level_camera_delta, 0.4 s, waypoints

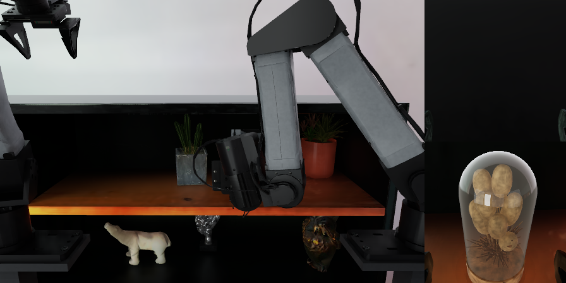R 78 219 675, 11 8 99, 99 -3 -10, 97. L -351 -42 687, 1 89 46, 100 0 -1, 98. Camera 494, 0 22 98, 100 0 0

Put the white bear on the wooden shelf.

R384533380503451478501
